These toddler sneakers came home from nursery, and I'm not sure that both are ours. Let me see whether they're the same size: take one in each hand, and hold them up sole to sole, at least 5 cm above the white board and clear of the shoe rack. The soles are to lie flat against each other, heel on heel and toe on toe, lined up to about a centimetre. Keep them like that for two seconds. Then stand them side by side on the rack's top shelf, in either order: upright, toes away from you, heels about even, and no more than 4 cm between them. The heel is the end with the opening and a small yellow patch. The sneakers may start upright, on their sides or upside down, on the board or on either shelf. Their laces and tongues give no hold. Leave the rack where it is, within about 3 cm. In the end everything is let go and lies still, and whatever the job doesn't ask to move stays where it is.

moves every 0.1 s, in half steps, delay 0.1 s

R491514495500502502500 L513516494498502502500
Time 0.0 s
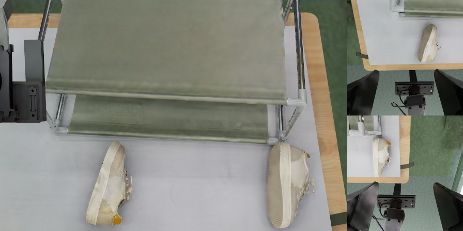C564 R577640319502589546600497500087 L441639321500588548600501499087

R479526487501502504500 L526532487496502503500
R467544474501504508500 L536552474495500507500
R460544467505504509500 L539552465498498512500
R465530471509506509500 L526536469504494513500
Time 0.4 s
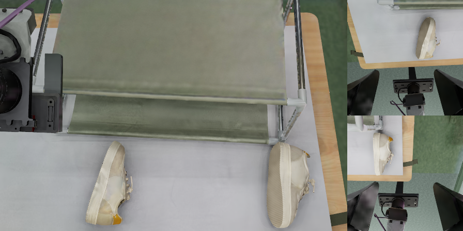C564 R573649315500591541600500499087 L447649317500591541600502494087

R465534473511506509500 L520536470508492515500
R463542473511506511500 L518544470508490515500
R458550466509506511500 L521552462508492517500
R458550466510506513500 L523550463512494516500
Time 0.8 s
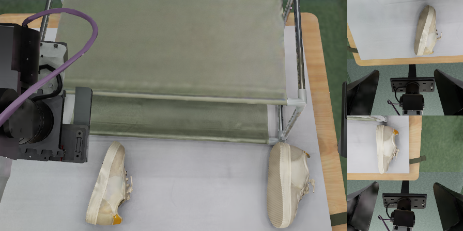C564 R569658309498591542600503497087 L453658311495592539599509492087

R458550468512506514500 L523550465516496514500
R460552469512504514500 L522550467517496512500
R459554471512504514500 L522550469517500510500
R459554473512504516500 L524552471519502508500
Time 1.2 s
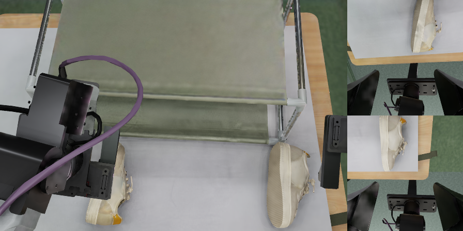C564 R563669301495590544600508495087 L459669303491590542598516488087

R461554475512504516500 L524552473519504506500
R462556481512502516500 L523556477518506502500
R461560487512502516500 L522560483516506500500
R463560491512502516500 L522562485514508500500
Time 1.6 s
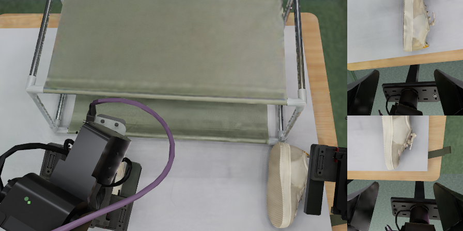C564 R559680296491589545599513494087 L464680296492588546596519480087

R467554506510502513500 L516556500512506500500
R473540521511502509500 L510546515512500498500
R478530529511502507500 L505536527512498498500
R482526530509500507500 L503530527510498497500
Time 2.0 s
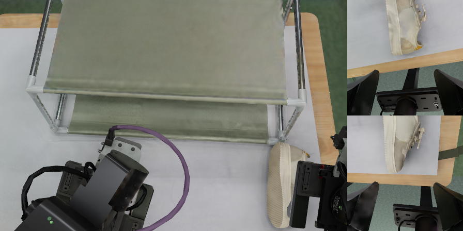C564 R555689295488587547598517494087 L467690295495588548595519475087

R487522525507502505500 L501522524510498499500
R489516521505500505500 L499518522508498499500
R490512519506500503500 L497516520
R490514515 L494516517
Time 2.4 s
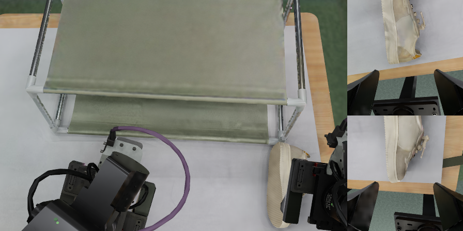C564 R554693298487586549598518493087 L467693297496586550596518477087

R490514515 L494516515
R492514513 L496518514
R494514513 L496516514
R495508509 L497512510
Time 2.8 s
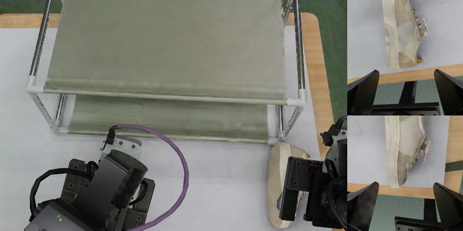C564 R553695300486586549598519494087 L467696299495586551596518478087

R495504505 L497506508
R496502503 L498504504
R496502501 L496504501
R496502499 L496504499
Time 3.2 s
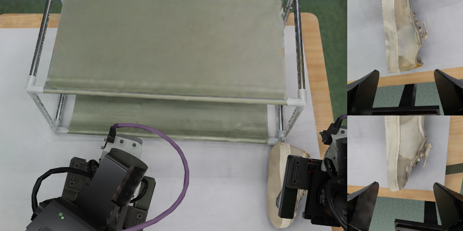C564 R553695300486586550598519494087 L467696300496585552596518478087

R496502499 L494504499
R496502499 L494504499
R496502499 L494506499
R496502499 L496506499
R496502499 L496504499
R496502499 L496504498
L496504498
L496504498
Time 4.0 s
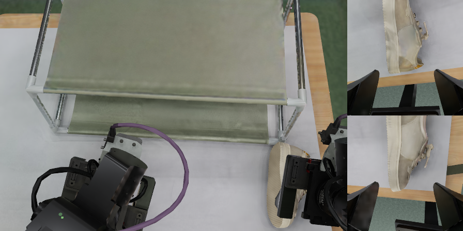C564 R553695300486585550598520494087 L467696300496585552596518478087

L496504498
L496504498
L496504498
L496504499
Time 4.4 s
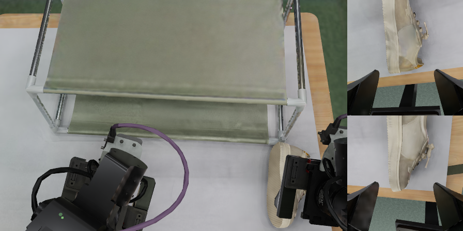C564 R552696300486585550598520494087 L467696300495585552596519477087

hold
hold
hold
hold
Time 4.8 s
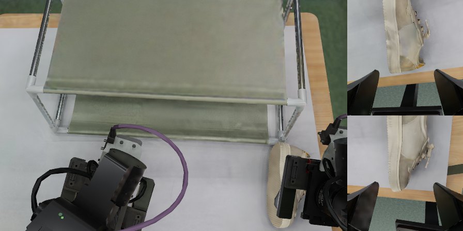C564 R552696300486585550598520494087 L466697300495586552595519477087

R501512508 L501510510500502502500
R498524516 L501520520501502504500
R496540528502500500500 L500538534503504504500
R495548540506500499500 L500546544505504505500
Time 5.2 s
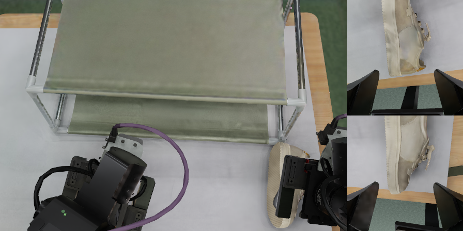C564 R552700301486587548598520494087 L466700302494586550595521476087

R492546545510502499500 L502546551508504503500
R491542551510502499500 L505542553508504499500
R492530549512502502500 L508534547510504497500
R494522546512502502500 L509528541509502495500
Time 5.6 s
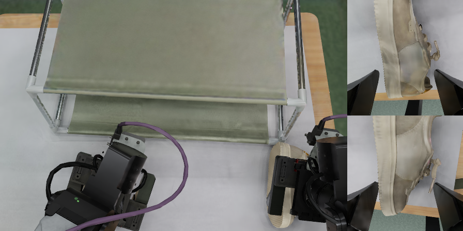C564 R551709305486587547598519494087 L464709307491586550594524476087

R495510536512502502500 L510516532509504495500
R496504528508500499500 L509508525506502497500
R499498520506500499500 L508500517506502497500
R500498512 L507500511
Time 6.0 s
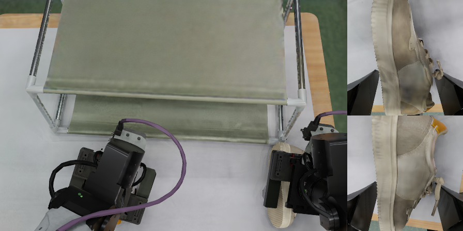C564 R550711309486586550598520494087 L465711310493585553594523475087

R501496508504502501460 L503500506502500498460
R501496506502502500460 L502500502500500500460
R501498504502502500460 L502500502500500500460
R501496504502500500460 L500500502500500500460
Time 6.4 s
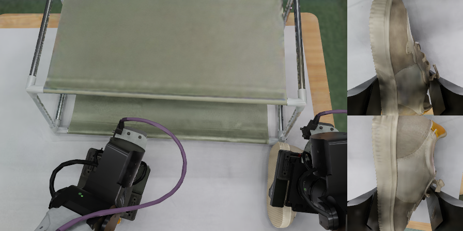C564 R550711309486585551598520494060 L466711311494584553594522475062

R501496504502500500460 L500500502500500500460
R501496504502500500460 L502500502500500500460
R502480496 L500488500
R501462490 L500474498
R503436480 L500456498
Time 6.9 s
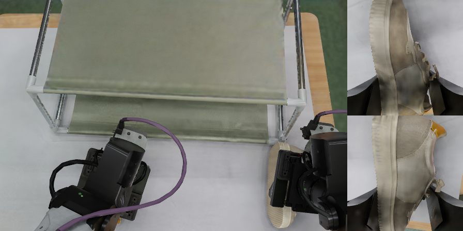C564 R550711309486585550598520494060 L466711311494584553594522475062

R501414476 L502438498
R499412476503492494490 L504412501500500498490
R498424467501484490490 L506394501501498496490
R498450466498482488490 L503408494
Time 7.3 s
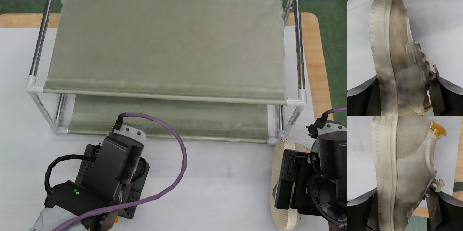C564 R550700306485584553598519497060 L466702311495585553594522475062

R501466464498472482490 L503414480493496493490
R498468469501462478490 L504420466485494488490
R495468477507454477490 L509412463484492484490
R494466485511450477490 L515408464487488478490
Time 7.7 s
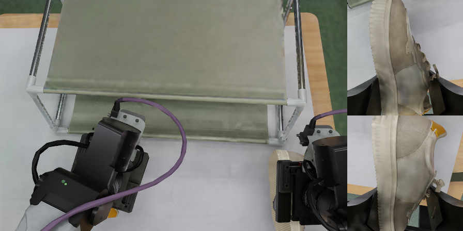C564 R548698300484586548599511512060 L467691310498587550595517474062

R491470491513448477490 L517412462485486476490
R489472495513448477490 L517416458483484474490
R486472500515446480490 L521418460485482472490
R485470506517446480490 L523420461485482472490
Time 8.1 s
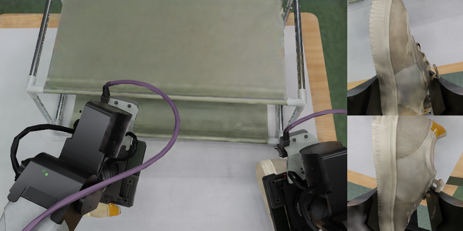C564 R546698297481587546593502537059 L470679307505589546597506478062

R481468510518446482490 L527420463486482470490
R476468513518444484490 L528420467486482470490
R472470517520446484490 L532422474484480468490
R469470520520444486490 L535428476484480468490
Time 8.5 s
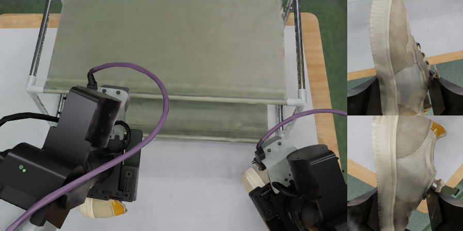C564 R543697297477586544580492559059 L474668305515589544598492484062

R463472523522444489490 L539432481482480467490
R458470529524444489490 L540430483484482468490
R451466534527444493490 L543428491484480468490
R447466536527444493490 L545428496486480466490
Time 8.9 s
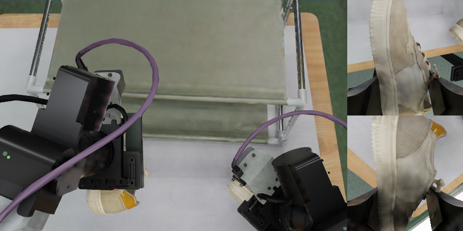C564 R539698297472587542561482577059 L480658305524588540597478492062

R443464539529444496490 L546430500486480466490
R437462538529442498490 L548432504486480466490
R432460540530442500490 L551432511486482466490
R428458541530442500490 L554434517486482464490
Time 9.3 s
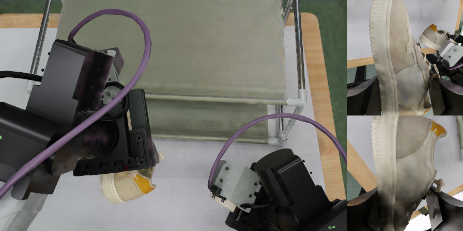C564 R533698299467585540539473588059 L486650308533586539593464501062

R424458541532442500490 L556436523486482464490
R420458540532444502490 L557436527486482464490
R418456542534444502490 L560436534486484464490
R414454542536444505490 L564438538486484464490
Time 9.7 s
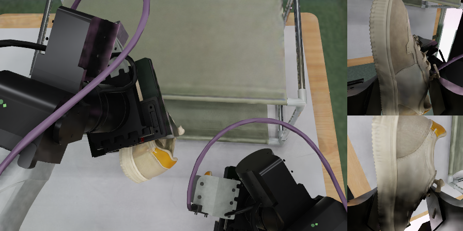C564 R525698302460583538513464592059 L494643315542582538587452509062

R410452543538444505490 L565442545488486464490
R406452542538444505490 L568446551488486464490
R404450542540446505490 L571448559492488465490
R402450542539448507490 L576450566495490463490
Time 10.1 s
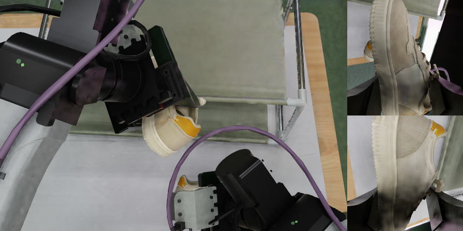C564 R515697305453580537489453588059 L501639323549580536580443518062

R421450536533460508490 L562454550498492469490
R421450536533462508490 L564458552500494470490
R417450536535462509490 L567458557502494470490
R421452532531466510490 L566458555504496470490
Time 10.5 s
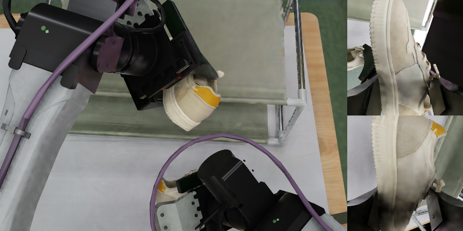C564 R507696307448577536473445579059 L508638332554576535574437524062

R421452534533466510490 L571468559502496472490
R419450536535466509490 L575470562502496470490
R417450534535466510490 L573470562504498472490
R415452534537466509490 L573478562504498472490
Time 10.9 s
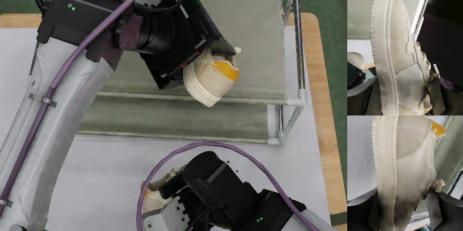C564 R499697309444575536461438568059 L515640342558573535568432528062

R417452536537468509490 L575482564504498472490
R415452538539468509490 L579484564504498472490
R416456540539472509490 L580492567503500474490
R419458538541474511490 L579498564503500474490
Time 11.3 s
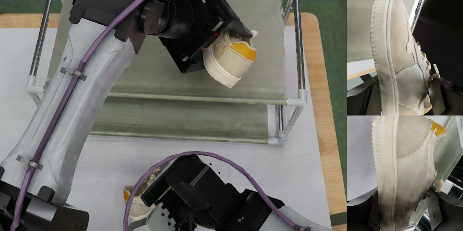C564 R491698311440572535451432555059 L523645352562570535563429531062

R419460538539474511490 L577502560505502474490
R435454536535482510490 L563488544505502478490
R443464535531486512490 L558488538508502481490
R449470534529490512490 L553484531508502481490
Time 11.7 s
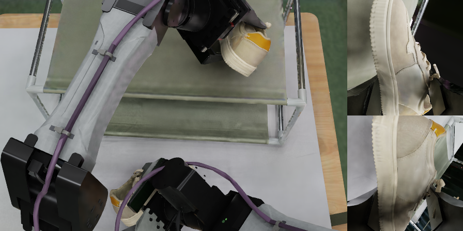C564 R485700313437569536446428543059 L529652360564569534561427533062

R454478530525490511490 L549490528508502483490
R460484527523492509490 L545500526506502485490
R465480524521494511490 L542502521504502486490
R471484521517494510490 L536496515504502486490
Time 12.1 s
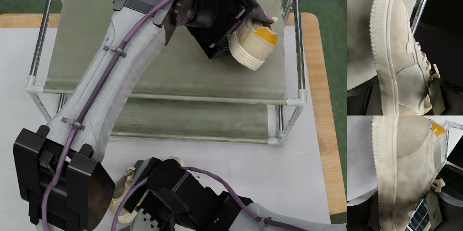C564 R481702315435566538445425536059 L533654364566566536559425531062

R478488515515496508490 L533492510503504488490
R482494514513496508490 L531494506502504488490
R486498512511498507490 L531496506501504490490
R487498510509498507490 L531496506501504490490
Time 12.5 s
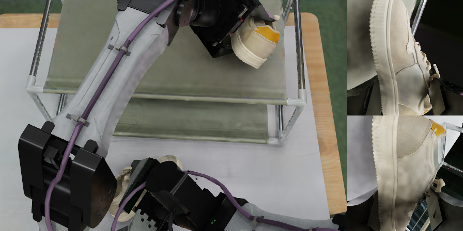C564 R480703315434564539446423534059 L534655365566565537558424530062

R487498510509498505490 L532498504499502490490
R489498509508498503490 L530500504499502490490
R489498507508498503490 L528498502499502492490
R491498505506496503490 L526498501499502492490
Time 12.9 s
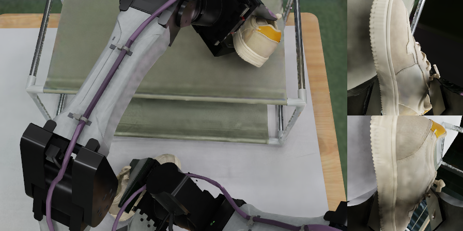C564 R479704316433562540447422533059 L534655366567564537557423529062

R491498505506496501490 L524498501497502492490
R492498503504496501490 L524498499497502492490
R494498503 L524498499499502492490
R494498503 L524498499497502492490
